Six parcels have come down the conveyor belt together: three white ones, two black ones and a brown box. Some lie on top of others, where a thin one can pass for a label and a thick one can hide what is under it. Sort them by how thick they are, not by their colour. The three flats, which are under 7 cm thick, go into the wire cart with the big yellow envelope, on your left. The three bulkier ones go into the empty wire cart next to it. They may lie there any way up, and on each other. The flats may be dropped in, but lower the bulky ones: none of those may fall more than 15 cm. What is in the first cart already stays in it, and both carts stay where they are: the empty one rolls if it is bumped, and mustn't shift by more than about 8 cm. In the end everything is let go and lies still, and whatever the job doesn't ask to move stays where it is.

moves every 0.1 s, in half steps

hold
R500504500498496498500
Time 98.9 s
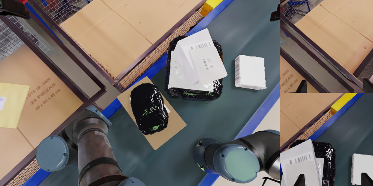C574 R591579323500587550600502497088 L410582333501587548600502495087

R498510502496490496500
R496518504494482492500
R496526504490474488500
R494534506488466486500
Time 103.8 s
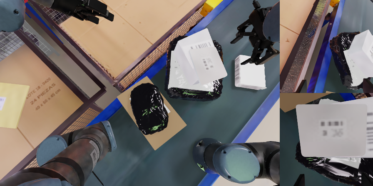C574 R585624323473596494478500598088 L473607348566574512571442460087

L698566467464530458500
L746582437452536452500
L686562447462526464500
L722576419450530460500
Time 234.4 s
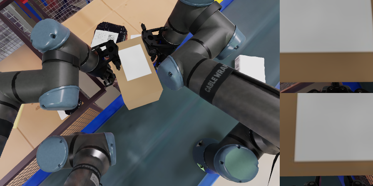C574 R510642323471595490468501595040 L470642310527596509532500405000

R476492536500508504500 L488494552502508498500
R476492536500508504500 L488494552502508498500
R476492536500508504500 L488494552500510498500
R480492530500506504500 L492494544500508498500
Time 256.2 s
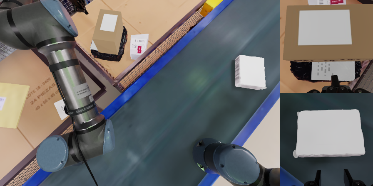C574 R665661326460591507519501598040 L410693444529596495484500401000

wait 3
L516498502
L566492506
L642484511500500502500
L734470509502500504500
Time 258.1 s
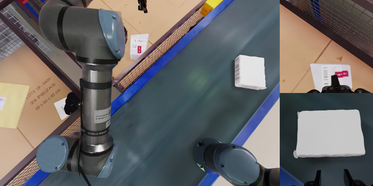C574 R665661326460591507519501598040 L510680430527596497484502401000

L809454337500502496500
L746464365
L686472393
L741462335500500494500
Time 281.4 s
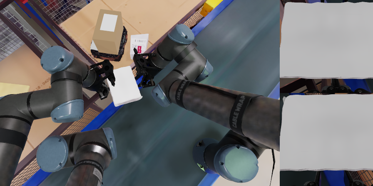C574 R492667313450584479467504594040 L460661302520598504534497406000

R444492496498494506500 L464498494498494502500
R440492496498494506500 L460498494498494502500
R438494494498492508500 L458498492498494502500
R436494494498492508500 L458498492498494502500
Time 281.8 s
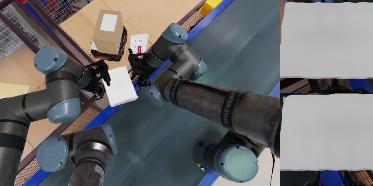C574 R487667313449583477465504594040 L455660301518598504536497407000

R436494494498492508500 L458498492498494502500
R436492494498492508500 L458498492498494502500
R446492494498494506500 L466498494
R446492494498494506500 L466498494498494502500
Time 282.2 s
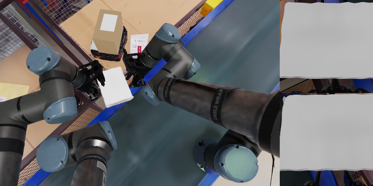C574 R480668312448582475462504592040 L449660300517599503539497408000

R446492494498494506500 L466498494
R442492496498494506500 L464498494498494502500
R440492496498492506500 L462498494498494502500
R438492496496492506500 L460498494498494502500
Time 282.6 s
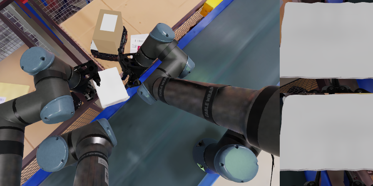C574 R475668312448581474460504592040 L444660299515599503541497409000

R438492494496492508500 L460498494498494502500
R436492494496492508500 L458498494498494502500
R436492494498492508500 L458498494498494502500
R446492494498494506500 L468498496
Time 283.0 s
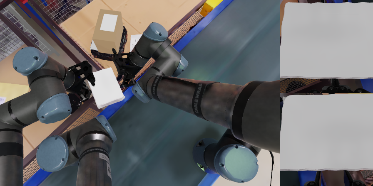C574 R469668312447580471458505590040 L439659298514599502543496410000

R448492494498494506500 L468498496498494502500
R446492494498494506500 L468498496
R444492494498492508500 L466498496498494502500
R440492494498492508500 L462498494498494502500
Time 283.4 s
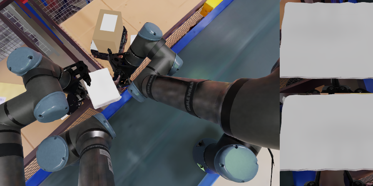C574 R464668312447579469456505590040 L434659298512599502545496411000

R438492494498492508500 L460498494498494502500
R436490494496492508500 L460498494498494502500
R436490494496492508500 L460498494498494502500
R436490494496492508500 L460498496498494502500
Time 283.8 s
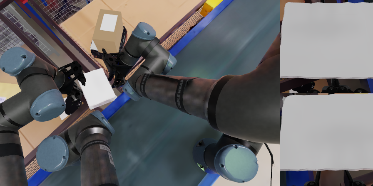C574 R459669312446578467454505588040 L430659297511599501547496412000

R446490494498492506500 L470498496498494502500
R446490494498492506500 L470498496498494502500
R446490494498492506500 L468498496498494502500
R442492494496492508500 L466498496498494502500
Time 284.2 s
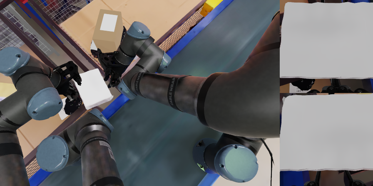C574 R453669312446577465451505587040 L425659296509600501550496413000

R440492492496492508500 L462498496498494502500
R438492492496492508500 L460498496498494504500
R438492492496492508500 L460498496496494502500
R436492492496492508500 L462498496496494502500
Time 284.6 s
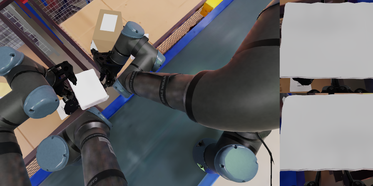C574 R448669312445575463449505586040 L420658296507600500552496415000

R436492492496492508500 L460498496496492502500
R446492492496492506500 L468500496498494502500
R446492492496492506500 L470500496498494502500
R446492492496492506500 L470500496498494502500
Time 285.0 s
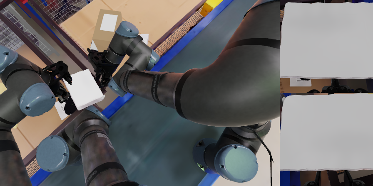C574 R443670312445574460446505584040 L415658295505600499554496416000

R442492492496492508500 L466500496498494502500
R440492492496492508500 L464500496498494502500
R438492492496492508500 L462500496496494502500
R438492492496492508500 L462500496496494504500
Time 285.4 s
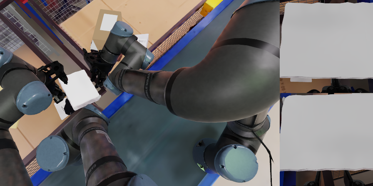C574 R437670312445572458444506583040 L410658295503600498557496418000

R436490492496490508500 L462500496496492504500
R436490492496490508500 L462500496496492504500
R448490492498492506500 L472500496498494502500
R448490492498492508500 L472500498498494502500
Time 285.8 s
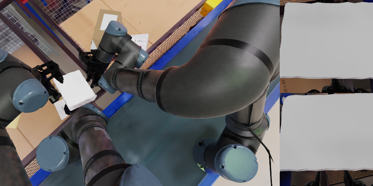C574 R432671312445570455442506581040 L406657294501600496559496420000

R448490490498492508500 L472500498
R444490490496492508500 L468500498498494502500
R440490490496492508500 L464500496498494502500
R438490490496492508500 L462500496496494502500
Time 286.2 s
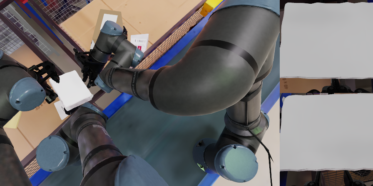C574 R426671312445569453439505579040 L401657294500600495561497421000

R438490490496492508500 L462500496496492502500
R438490490496492508500 L462500496496492502500
R438490490496490508500 L462500496496492502500
R448490490496492506500 L472500498498494502500
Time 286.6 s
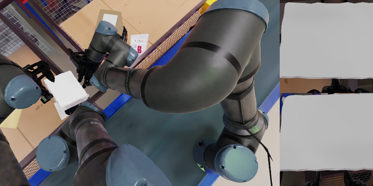C574 R420671312445567451437505577040 L396657293498600494564496423000

R448490490496492506500 L472502498
R448490490496492506500 L472502498498494502500
R444490490496492508500 L468502498498494502500
R442490490496492508500 L466502498498494502500
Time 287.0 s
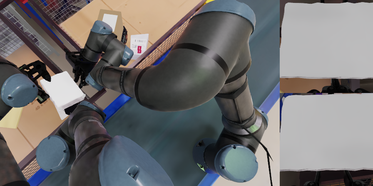C574 R416672312445566448435505576040 L392657293496600493566497425000

R438490488496492508500 L464500498496494502500
R438488488496492508500 L464500498496494502500
R438488488496492508500 L464500498496494502500
R438488488496490508500 L464502498498492502500
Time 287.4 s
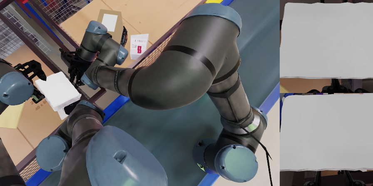C574 R410672312445564446433504574040 L387656292495599491568497427000

R448488488496492506500 L472502498498494502500
R446488488496492506500 L472502498498494502500
R446488488496492506500 L470502498498494502500
R444488488496492508500 L468502498498494502500
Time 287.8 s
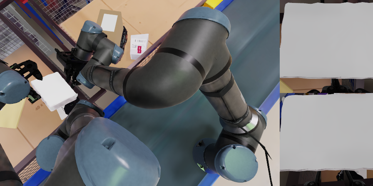C574 R405673312445563444431504572040 L383656292493599490570497428000

R440488488496492508500 L466502498498494502500
R438488486496492508500 L464502498498492502500
R438488486496492508500 L464502498496492502500
R438488486496490508500 L464502498496492502500
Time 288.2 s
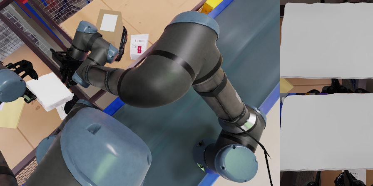C574 R400673312446561442429504571040 L378656292492599489572498430000

R438488486496490508500 L464502498496492502500
R448486486496492508500 L472502498498494502500
R446486486496492508500 L472502498498494502500
R446486486496492508500 L472502498498494502500
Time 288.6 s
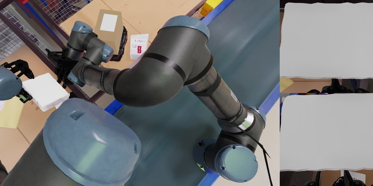C574 R394673312446559440427503568040 L373656291490599487574498433000

R444488486496492508500 L468502498498494502500
R442488486496492508500 L466502498498494502500
R440488486496492508500 L464502498498494502500
R440488486496492508500 L464502498498494502500
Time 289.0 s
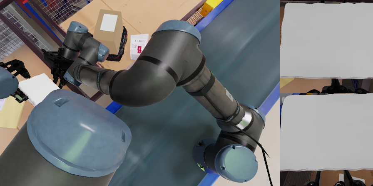C574 R389674312446557438425503566040 L370655291489598486575499434000

R440488486496490506500 L464502498498494502500
R440488486496490506500 L464502498496492502500
R450486486496492506500 L472502500498494502500
R448488486496492506500 L472502500498494502500
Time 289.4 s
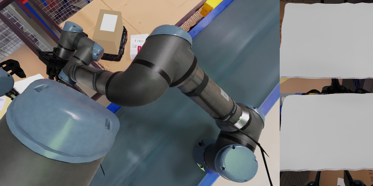C574 R383674312448555435423502564040 L365655290487598484577500436000

R448486486496492508500 L472504500498494502500
R446488486496492508500 L468504498498494502500
R446488486496492508500 L468504498498494502500
R462494494496494506500 L470498492
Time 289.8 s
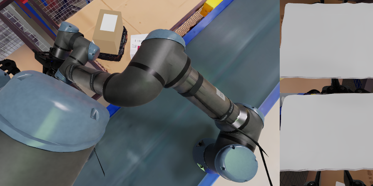C574 R378675312448554434422501562040 L361655290486598483579500438000

R478500502498494506500 L474492488
R494506510 L478486482
R506514518 L478480478
R516524526 L476476474
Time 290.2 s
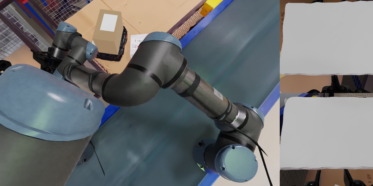C574 R376675312449552432420500560040 L357654288486597482580500439000

R520528530 L474474474
R518524526 L480478478
R518510526498500500540 L486472486500500500540
R520498528498500500540 L494466494500500500540
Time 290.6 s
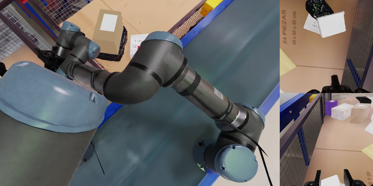C574 R378678315449552432420500560040 L355651286486597482580500439000

R522488530498502500540 L500460500500500500540
R524480532500502500540 L502454504500500500540
R524474534500500500539 L504452506500500500540
R526468534500500500525 L506450508500500500540
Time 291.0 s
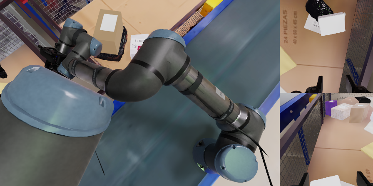C574 R380677319448552432420500560076 L355647286487597482580500439040

R526468536500500500512 L506450510500500500540
R526466536500500500508 L506450510500500500540
R518470528 L504462508500500500537
R512476520 L502472504500500500521
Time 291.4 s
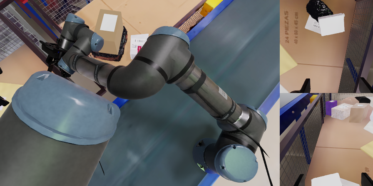C574 R384674323449552431420501560088 L356641287487598482579500439079

R506482512 L502484502500500500510
R504486508 L500490500500500500508
R502488504 L500494500
R500490504
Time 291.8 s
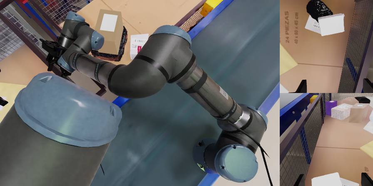C574 R384673324449552431420501560088 L356639287487598482579500439088

R500494502
hold
hold
hold
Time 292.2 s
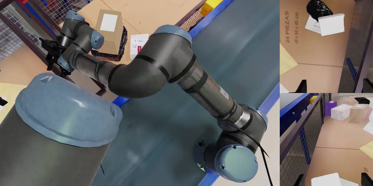C574 R384672324449552432420501560088 L356639287487598482579500439088

hold
hold
hold
hold
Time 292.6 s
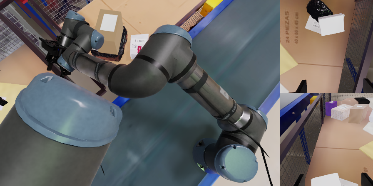C574 R384672324449552432420500560088 L356639287487598482579500439088

hold
hold
hold
hold
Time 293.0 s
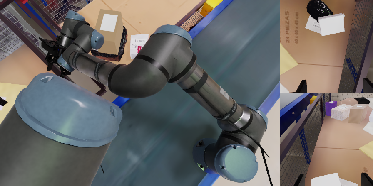C574 R384672324448552432420500560088 L356639287487598482579500439088

hold
hold
hold
hold
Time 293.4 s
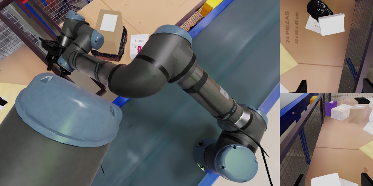C574 R384672324449552432420501560088 L356639287487598482579500439088

done
